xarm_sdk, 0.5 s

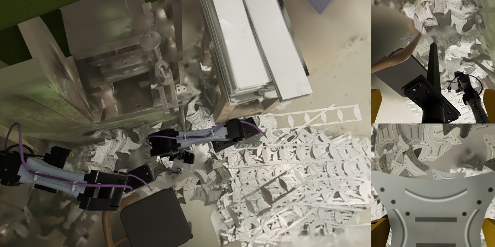R 9 -2 327, -34 0 -94, 54 82 -20, 83. L 125 407 879, -1 0 -100, 78 -62 0, 93. Camera -72 17 1759, 19 -8 -98, -41 -91 0
right.set_servo_cartesian([9.1, -1.5, 327.5, -168.2, -16.1, 143.0])
right.set_gripper_position(762)
left.set_servo_cartesian([124.5, 407.2, 879.4, -179.8, 0.5, 51.6])
left.set_gripper_position(850)

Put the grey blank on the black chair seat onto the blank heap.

right.set_servo_cartesian([23.1, 5.9, 288.9, -171.4, -19.2, 149.1])
right.set_gripper_position(599)
left.set_servo_cartesian([124.5, 407.1, 879.6, -179.8, 0.5, 51.6])
